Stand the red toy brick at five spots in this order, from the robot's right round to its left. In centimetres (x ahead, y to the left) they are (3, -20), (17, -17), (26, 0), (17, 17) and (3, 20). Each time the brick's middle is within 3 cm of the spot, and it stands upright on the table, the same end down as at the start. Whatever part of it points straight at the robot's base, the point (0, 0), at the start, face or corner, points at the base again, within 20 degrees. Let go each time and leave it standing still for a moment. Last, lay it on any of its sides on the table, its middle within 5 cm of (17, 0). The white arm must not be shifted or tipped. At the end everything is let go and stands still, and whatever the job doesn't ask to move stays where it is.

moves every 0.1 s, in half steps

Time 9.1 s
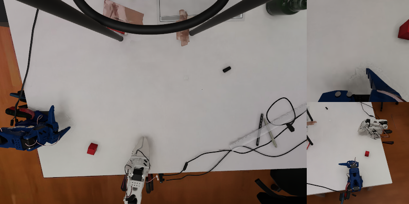C606 R418680178544590501492505400114

R511480493498504504460
R519464486497504510460
R530462477495508514460
R536468473495506516472
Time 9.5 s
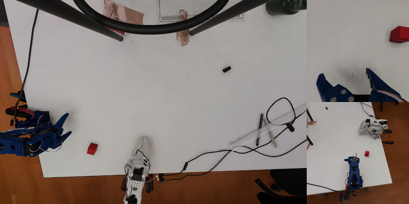C606 R422674175534594497486503401068

R537480465495506516484
R537488461498508518493
R534496455500510520500
R532498451500508518500
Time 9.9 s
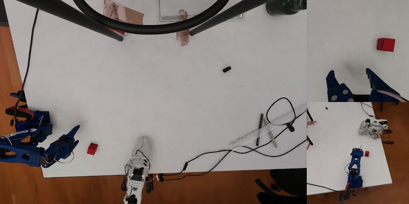C606 R430672166521598494477499403057

R528500447502508518500
R525500446504508518500
R511500469503504512500
R508502473503502510500
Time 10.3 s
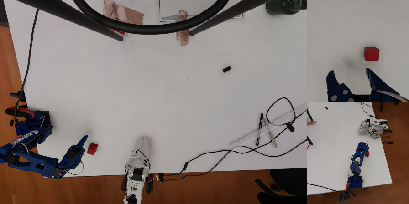C606 R435672157512599494471498404057

R507504467505502512500
R507504465505504512500
R502502478503500508500
R500504482503500506500
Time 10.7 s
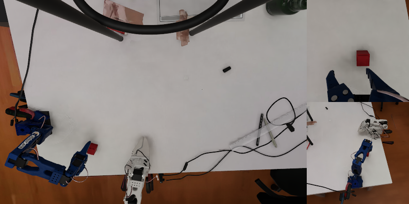C606 R436672151507600496468498405057

R501504484503500508500
R499504486505500508500
R499504488
R499506488503498506500
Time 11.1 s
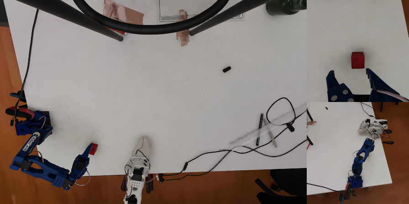C606 R436673147503600498466499406057

R499506488505498506500
R499504488502500504500
R499502492
hold
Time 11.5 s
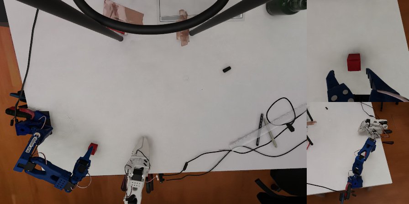C606 R437674145502600498464499407057

hold
R496502502
R496502502
hold
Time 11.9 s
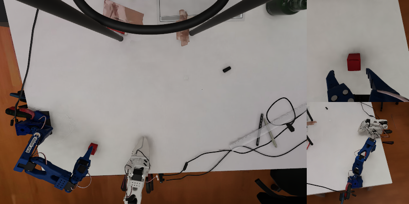C606 R437674145502600499465499406057

hold
hold
hold
R498512500502498502500
R498524500
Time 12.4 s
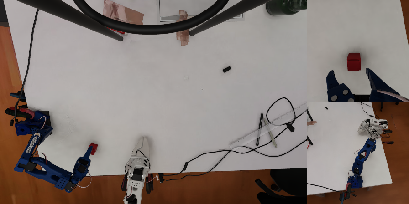C606 R436675145501600499466500406057

R498532500
R498534500
R500528500
R500516500
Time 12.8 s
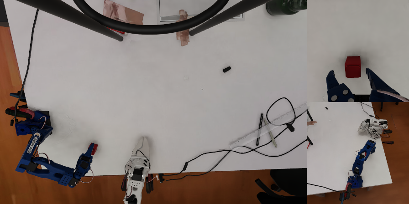C606 R436680145500600500466500406057

R500514502
R502516502
R500516504
R505510508500500500479
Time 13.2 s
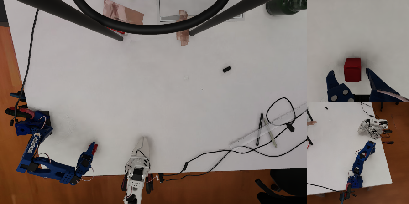C606 R436683145500600500466500406054

R509506513500500500479
R511504513500500500486
R509502509498502498461
R504500504498502498463
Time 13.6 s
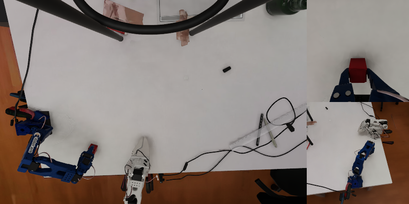C606 R436684147499600500466500406030

R504498502498502498471
R504500502498502498471
R504500502498502498471
R504498502
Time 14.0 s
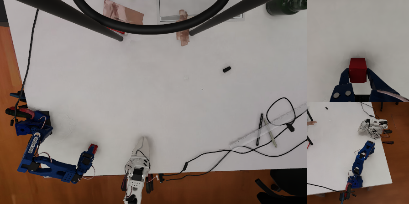C606 R437684147500600500466500406030

R502500502
hold
hold
hold
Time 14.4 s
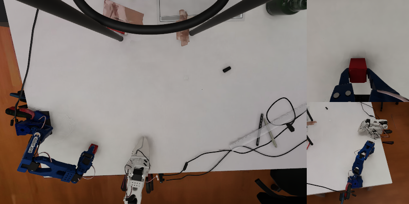C606 R437684147500600500465500406030

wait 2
R495488492500504500490
R491474485500510500490
R475470466500522500490
R463470449498532496490
R455478448498536496490
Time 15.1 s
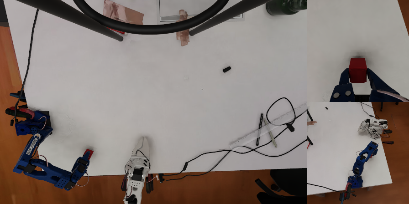C606 R432680142499600501455500411030

R451484450498536498490
R444490455500538500490
R442494459500538500490
R439496465500538500490
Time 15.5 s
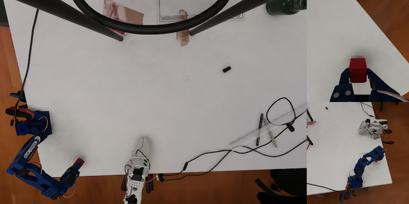C606 R420678132500600500431500428030

R437496467500538500490
R435496472500538500490
R436496476498536500490
R434500482498536500490
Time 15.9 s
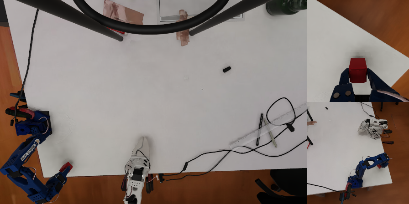C606 R407679127500600501414500448030

R440504485498534500490
R461504491498520500490
R469508493498516500490
R469514495498516500490
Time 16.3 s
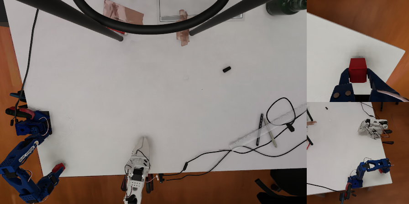C606 R399681125500600501407500462030

R472516496498514500490
R484508497498508500490
R492508499
R496512498
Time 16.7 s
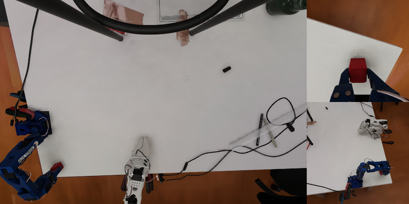C606 R397683125500600499406500466030

R496514498
R496508498502502500514
R496502500502502500509
R496502498502502500508
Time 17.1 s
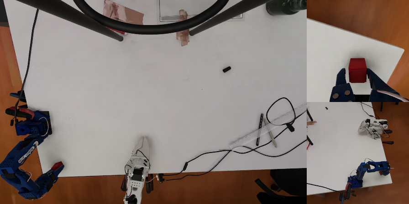C606 R397684125500600499406500466038

R496500496
R496500498
R496500498
R490498497500502500518
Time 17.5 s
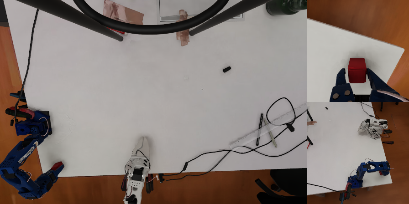C606 R397685125500600500405500468041

R486498495500500500518
R485496493500498500513
R490496495
R494496497
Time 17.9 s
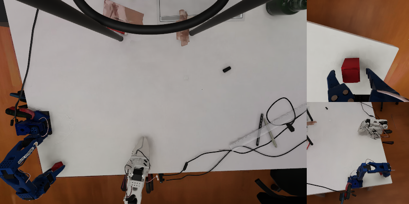C606 R394684124500600500405500469056

hold
hold
hold
hold
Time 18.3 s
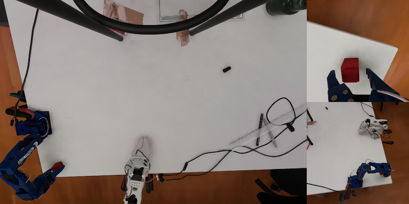C606 R394684124500600500405500468056

hold
hold
hold
hold
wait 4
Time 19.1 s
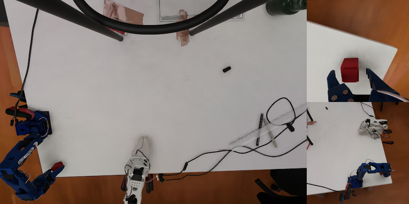C606 R394684124500600499405500468056

R512500501498502500480
R524502500500502500480
R518502498500502500460
R510500499500500500461
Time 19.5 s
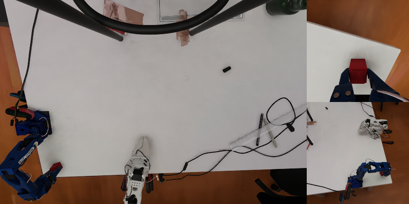C606 R396684124500600500405500468030

R504500500498502500471
R504500500498502500471
R504500500500502500471
R512486499498496500490
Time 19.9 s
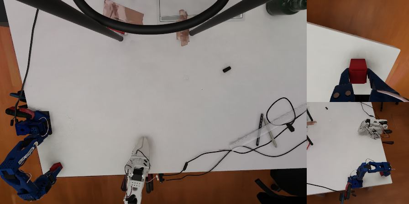C606 R396684124500600500405500468030

R518474498498492500490
R534470497498484500490
R550472496496476498490
R556482499498472500490
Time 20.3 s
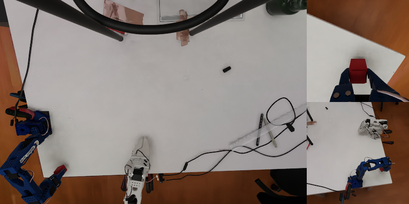C606 R404679124500600499411500455030

R556490503500472500490
R557498509500472500490
R557500511500472500490
R558500517500470500490
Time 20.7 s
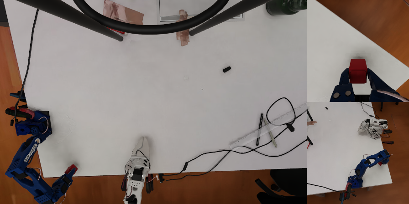C606 R416678125500600499422500437030

R558500519500470500490
R556506523500470500490
R552510524500474500490
R534506517500484500490
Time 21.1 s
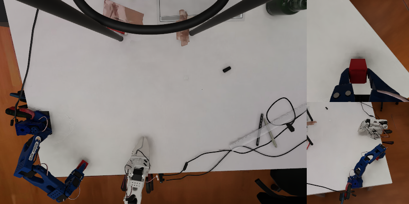C606 R427679130500600499436500423030

R523512512500488500490
R523518510500488500490
R523518512500488500490
R514516505
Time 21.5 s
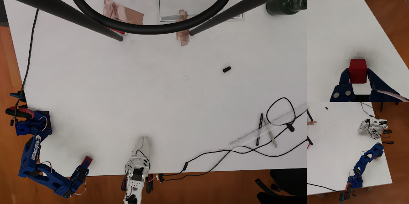C606 R430682132500600500442500419030

R506518501
R500518502
R500512502502500502514
R500506502502500502509
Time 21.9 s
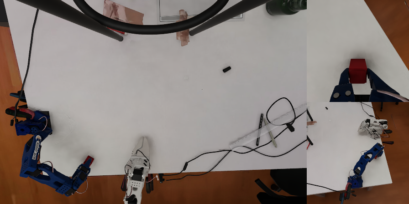C606 R431684132501600499442500418030

R500504502500500500508
hold
hold
hold
R498498496500500500518
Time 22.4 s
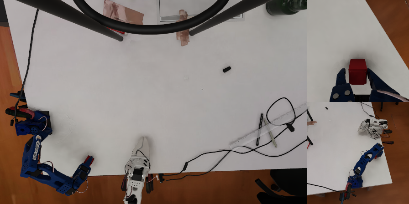C606 R431685132500600500442500418041

R493496491500500500518
R491496487500500500513
R493496489
R493498493
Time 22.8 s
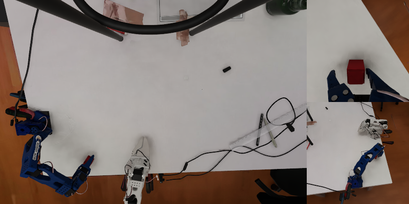C606 R431684131501600499442500418056

R496500496
R496500496
R496500496
R494500499
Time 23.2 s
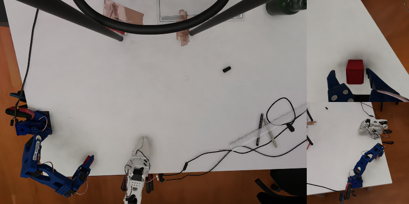C606 R431684131501600499442500418056

hold
hold
hold
hold
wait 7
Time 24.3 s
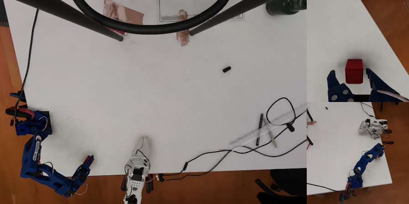C606 R430684131500600499443500418056

R509500507500500500480
R515498515500500500480
R511498511500500500460
R507498507500500500461
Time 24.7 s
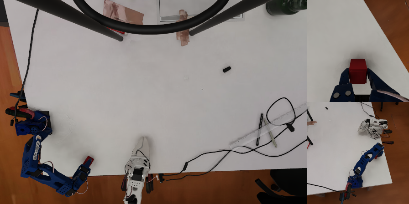C606 R431684131500600500443500418030

R504498504498502498471
R504498502498502498471
R504498502500502500471
R511486507500498500490
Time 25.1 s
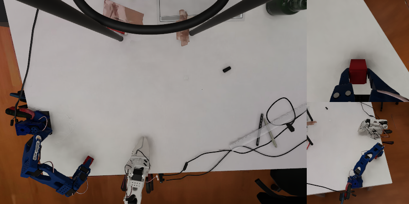C606 R431684132500600500443500418030

R517474513498492498490
R528470524498484498490
R537472531498478498490
R542482539498474496490
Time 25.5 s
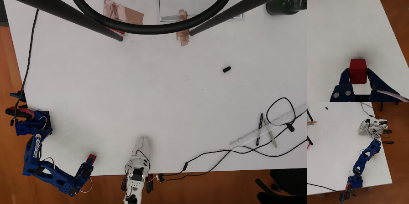C606 R437679138500600500454500411030

R540490543498474498490
R538494547500474500490
R534498547500474500490
R530500550500474500490
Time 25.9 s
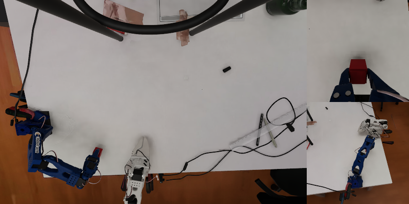C606 R444678147501600499472500404030

R531502552500474500490
R527502554500474500490
R525500556500474500490
R521500556500474500490
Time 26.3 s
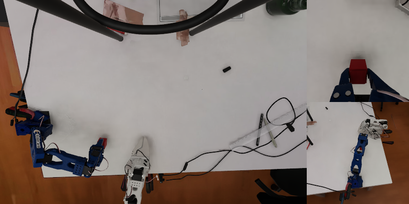C606 R450678159501600500492500400030

R519500557500474500490
R515504559500474500490
R513510555500476500490
R507508536500486500490
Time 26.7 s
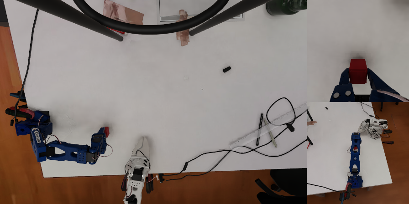C606 R452679170499600500510500400030

R506514526500490500490
R506518526500490498490
R504520526500490498490
R501520512
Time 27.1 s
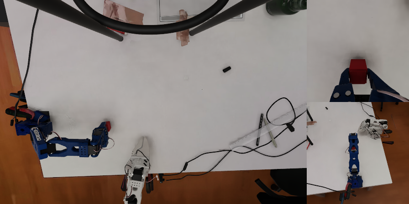C606 R453681174501600500516500401030

R502518502
R500518502
R498512502500500500514
R500506500500500500509
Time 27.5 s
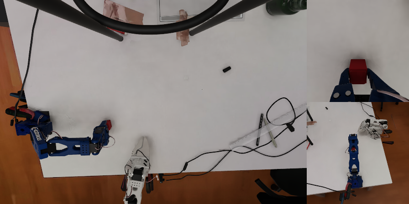C606 R453684174501600500517500401034

R500502500500500500508
hold
hold
hold
R502500496500500500518
